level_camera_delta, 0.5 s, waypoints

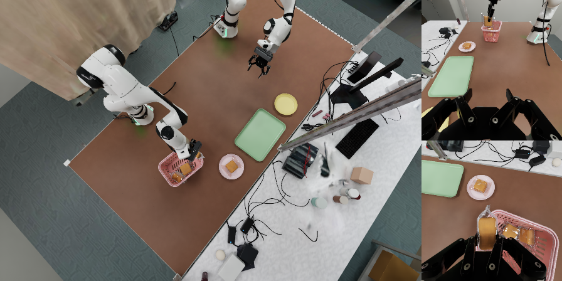R -115 1174 170, 28 94 -17, -47 -1 -88, 42. L 290 1130 712, -44 74 -51, -77 -1 64, 89. Camera 1405, 0 98 21, 100 0 0

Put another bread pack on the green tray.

R697540594497482490460 L500500500500500500499
